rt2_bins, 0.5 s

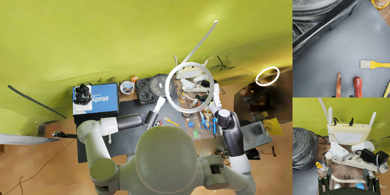R 458 -332 212, 81 14 -57, 16 -99 -2, 69. L 324 -5 61, 16 -9 -98, -48 -88 0, 31. Camera 33 40 1360, 34 0 -94, -6 -100 -2

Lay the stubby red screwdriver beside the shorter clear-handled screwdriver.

0 128 128 128 128 128 128 0 115 112 127 125 122 137 136
